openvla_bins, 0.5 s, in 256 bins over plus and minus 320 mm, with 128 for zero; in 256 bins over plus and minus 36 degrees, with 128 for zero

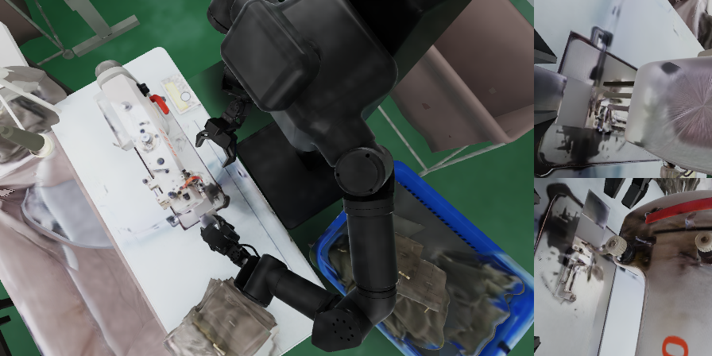R -196 -61 998, -53 76 37, -79 -60 11, 106. L -191 155 986, -60 -39 70, 64 -75 14, 45. Camera 1050, 0 -18 -98

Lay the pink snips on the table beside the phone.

128 128 128 128 128 128 255 121 134 121 119 139 135 108
